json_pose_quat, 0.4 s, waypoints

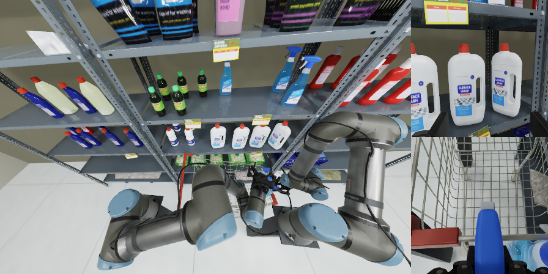R 251 -466 -520, -9 58 -81, 99 14 -1, 29. L 276 -287 -190, 93 -36 -3, -36 -93 0, 87. Camera -81 -12 479, 65 11 -75, 9 -99 -7
{"right": {"position": [0.251, -0.466, -0.520], "rotation": [0.236, -0.625, -0.716, -0.201], "gripper": 0.029}, "left": {"position": [0.276, -0.287, -0.190], "rotation": [0.128, 0.704, -0.132, 0.686], "gripper": 0.087}}

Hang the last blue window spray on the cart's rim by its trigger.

{"right": {"position": [0.251, -0.464, -0.524], "rotation": [0.236, -0.626, -0.716, -0.200], "gripper": 0.000}, "left": {"rotation": [0.128, 0.705, -0.132, 0.685], "gripper": 0.088}}
